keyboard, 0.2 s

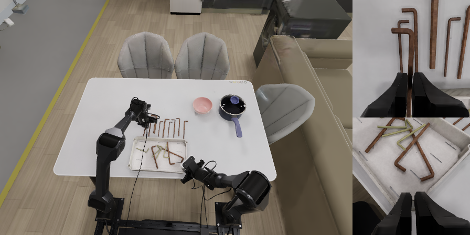R 51 992 341, -48 72 50, 72 0 70, 2. L -183 970 592, 2 100 7, 99 -1 -14, 5. Camera 1045, 0 83 56, 100 0 0

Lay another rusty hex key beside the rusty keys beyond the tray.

L> a19 f4 w17 i1 q2 x5
